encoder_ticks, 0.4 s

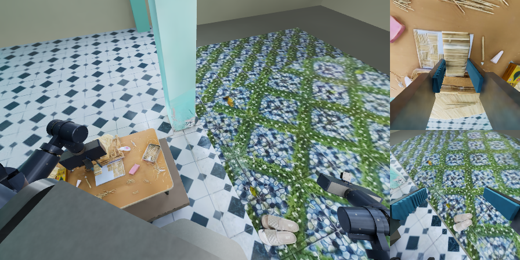R joints 111 -91 72 78 -10 -53 -157, 634 -404 168, 74 0 -68, 0 -100 -1, 92. L joints -75 -72 77 -110 -21 99 133, 306 615 89, -1 0 -100, -79 61 1, 33. Torso joints 491. Base. Head 22 52. Camera 145 29 860, 57 23 -79, 38 -93 1
3310,1018,2870,2933,1932,1445,256,92,1195,1232,2919,792,1809,3173,3562,33,491,0,0,2048,2299,2639

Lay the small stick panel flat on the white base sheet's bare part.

3310,1018,2870,2933,1932,1445,256,92,1196,1227,2932,841,1819,3122,3575,30,491,0,0,2048,2298,2638
